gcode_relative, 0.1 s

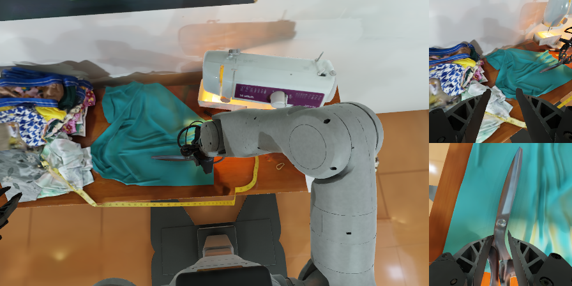R 352 55 48, -1 35 -94, 99 14 4, 26. L 259 502 266, 70 -42 -58, -51 -86 1, 40. Camera 176 0 929, 24 -2 -97, -9 -100 0

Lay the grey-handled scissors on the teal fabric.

T1 G91 G1 X-5.2 Y10.3 Z1.0 A0.5 B0.3 C1.2 S0.0
T2 G91 G1 X0.0 Y0.0 Z0.0 A0.0 B0.0 C0.0 S39.9
